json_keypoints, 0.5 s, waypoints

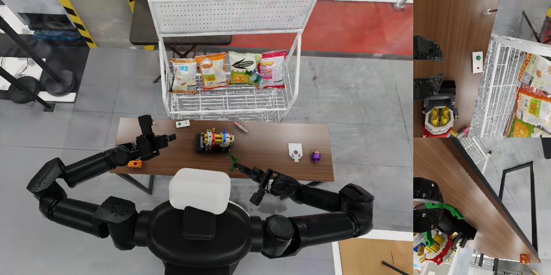R 321 -149 71, 45 70 -55, 13 56 82, 7. L 424 175 185, 50 -27 -82, 6 -94 35, 20. Camera 4 -26 1327, 35 2 -94, 5 -100 -1
{"right": {"points": [267.0, -233.7, 137.1, 319.4, -156.6, 60.3, 322.9, -141.7, 82.5]}, "left": {"points": [363.9, 207.4, 283.7, 425.3, 156.1, 192.0, 422.8, 193.7, 178.1]}}

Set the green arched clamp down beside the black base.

{"right": {"points": [291.4, -148.2, 157.6, 328.0, -86.1, 61.1, 323.0, -69.9, 71.7]}, "left": {"points": [363.9, 207.3, 283.7, 425.3, 156.1, 192.0, 422.8, 193.8, 178.1]}}
